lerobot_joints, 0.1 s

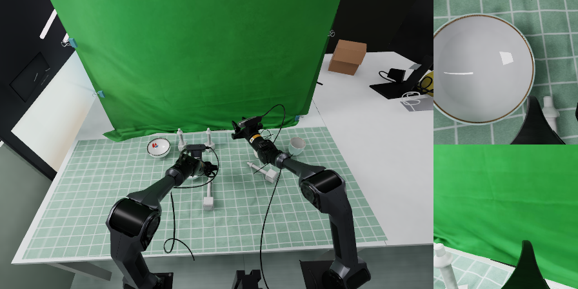R joints 24 129 -91 1 -26 -2, 594 -33 182, 90 41 -13, 41 -91 1, 45. L joints -24 102 -69 8 30 -26, 407 132 94, 46 -14 -88, -9 -99 11, 36. Camera -84 70 855, 64 0 -77, -3 -100 -2
{"right_j1.pos": 23.9, "right_j2.pos": 128.8, "right_j3.pos": -91.3, "right_j4.pos": 0.6, "right_j5.pos": -25.5, "right_j6.pos": -2.0, "right_grip.pos": 45, "left_j1.pos": -24.0, "left_j2.pos": 102.0, "left_j3.pos": -68.5, "left_j4.pos": 7.6, "left_j5.pos": 30.4, "left_j6.pos": -26.5, "left_grip.pos": 36}

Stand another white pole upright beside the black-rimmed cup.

{"right_j1.pos": 23.7, "right_j2.pos": 129.0, "right_j3.pos": -90.6, "right_j4.pos": -0.1, "right_j5.pos": -25.2, "right_j6.pos": -0.8, "right_grip.pos": 45, "left_j1.pos": -28.1, "left_j2.pos": 101.5, "left_j3.pos": -71.2, "left_j4.pos": 8.5, "left_j5.pos": 40.5, "left_j6.pos": -30.8, "left_grip.pos": 35}
